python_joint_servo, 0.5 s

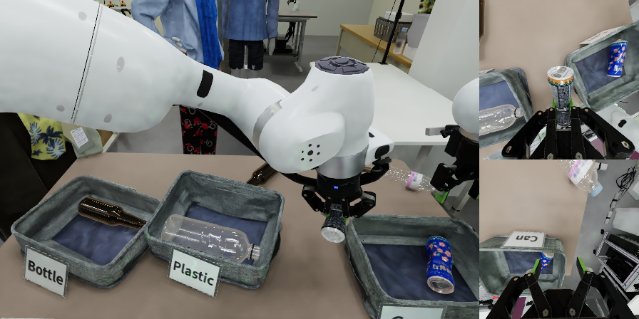R joints 14 -14 -23 -135 -11 120 -8, 446 -526 136, -4 -8 -100, 11 -99 8, 83. L joints -31 22 -29 -98 14 132 -44, 361 -208 149, 13 -23 -96, -37 -91 16, 26. Camera -46 7 580, 82 -1 -57, 0 -100 2
right.servo_j([0.241, -0.237, -0.398, -2.359, -0.194, 2.101, -0.139])
right.gripper.move(0.083)
left.servo_j([-0.541, 0.385, -0.507, -1.708, 0.252, 2.301, -0.768])
left.gripper.move(0.026)

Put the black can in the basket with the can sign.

right.servo_j([0.254, -0.004, -0.484, -2.163, -0.056, 2.140, -0.600])
right.gripper.move(0.082)
left.servo_j([-0.710, 0.554, -0.452, -1.472, 0.321, 2.248, -1.001])
